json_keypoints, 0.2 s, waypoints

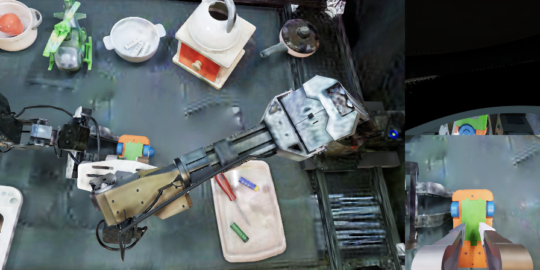R -88 32 103, 49 -6 -87, -11 -99 1, 17. L -35 59 14, -4 -91 -41, 98 -11 16, 22. Camera -253 3 713, 33 -18 -92, -7 -98 17
{"right": {"points": [-147.1, 39.1, 207.6, -86.4, 49.9, 103.0, -90.6, 13.3, 103.3]}, "left": {"points": [-30.2, 168.4, 63.4, -14.6, 56.7, 17.4, -55.5, 61.4, 10.9]}}

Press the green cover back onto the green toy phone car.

{"right": {"points": [-142.9, 37.1, 199.9, -82.3, 47.6, 95.3, -86.4, 11.6, 95.5]}, "left": {"points": [-30.3, 168.4, 63.4, -25.3, 57.9, 15.7, -44.9, 60.2, 12.6]}}
